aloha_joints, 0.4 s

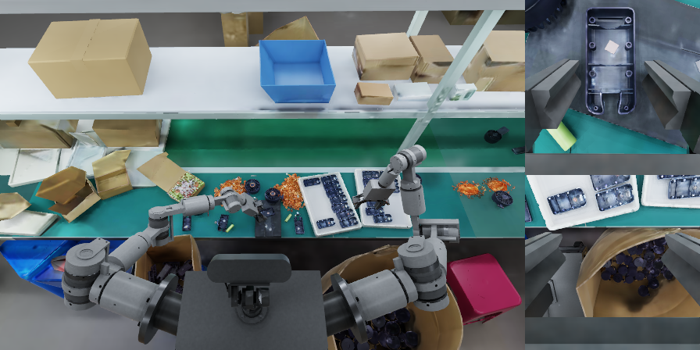R joints 131 -52 -82 -99 51 138 28, 407 -469 296, 2 2 -100, -2 -100 -2, 74. L joints 34 93 -13 -46 -65 42 10, 506 -20 36, 14 -44 -89, -95 -30 0, 53. Camera -162 -30 1439, 54 1 -84, 0 -100 -1
[0.589, 1.615, -0.232, -0.803, -1.126, 0.725, 0.171, 0.71, 2.281, -0.907, -1.425, -1.733, 0.898, 2.412, 0.493, 1.00]

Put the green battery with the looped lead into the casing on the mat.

[0.559, 1.503, -0.252, -1.052, -1.003, 0.836, -0.074, 0.66, 2.282, -0.903, -1.423, -1.728, 0.900, 2.411, 0.488, 1.00]
